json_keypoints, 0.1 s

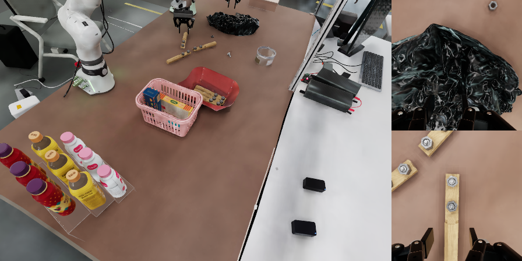R 182 122 77, 1 0 -100, -92 -40 -1, 56. L 379 499 160, 0 0 -100, -96 -29 0, 44. Camera 847 -1137 852, -22 55 -80, 89 45 6
{"right": {"points": [179.8, 121.8, 196.9, 216.4, 136.6, 77.4, 146.9, 106.6, 76.4]}, "left": {"points": [379.2, 499.2, 279.7, 348.2, 489.9, 159.8, 409.3, 508.5, 159.5]}}

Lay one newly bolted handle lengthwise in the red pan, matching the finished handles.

{"right": {"points": [178.6, 134.2, 188.3, 213.7, 147.5, 68.1, 142.4, 120.2, 68.5]}, "left": {"points": [379.0, 499.1, 279.6, 348.0, 489.8, 159.7, 409.2, 508.4, 159.5]}}
